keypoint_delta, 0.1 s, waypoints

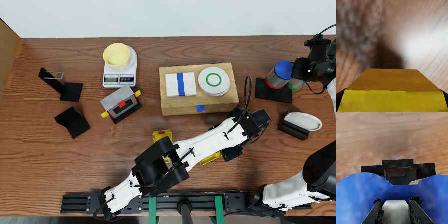R 445 609 387, 11 79 60, 98 0 -18, 20. L 175 730 137, -3 100 -1, 42 0 -91, 71. Camera 799, -3 94 35, 100 3 0

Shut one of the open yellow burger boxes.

R500500500506498500497499501 L496500499498501504502500496
